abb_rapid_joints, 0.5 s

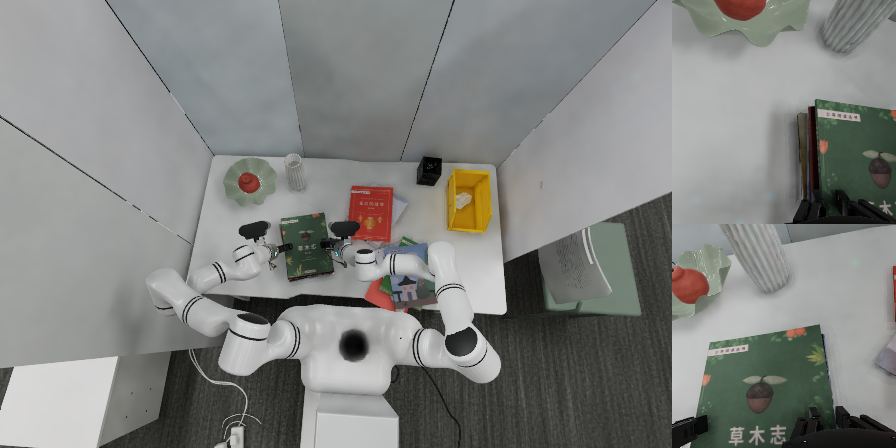R joints 63 116 -154 -75 -155 -50 273, 347 93 62, 40 37 -84, 21 -93 -31, 19. L joints -19 -69 141 107 139 45 -256, 313 249 68, 35 -17 -92, 22 -94 26, 13. Camera 16 49 1310, 30 1 -95, 6 -100 0
T_ROB_R: MoveAbsJ [62.9,115.9,-154.3,-75.5,-154.8,-50.0,273.4], vmax, fine, tool0;
T_ROB_R: g_MoveTo 19.4;
T_ROB_L: MoveAbsJ [-19.4,-69.5,141.4,106.8,139.0,45.1,-255.7], vmax, fine, tool0;
T_ROB_L: g_MoveTo 13.4;

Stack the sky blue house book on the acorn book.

T_ROB_R: MoveAbsJ [56.4,97.7,-155.4,-96.5,-148.3,-51.9,270.4], vmax, fine, tool0;
T_ROB_R: g_MoveTo 18.5;
T_ROB_L: MoveAbsJ [-26.4,-76.1,138.6,115.9,138.4,62.0,-263.9], vmax, fine, tool0;
T_ROB_L: g_MoveTo 12.3;
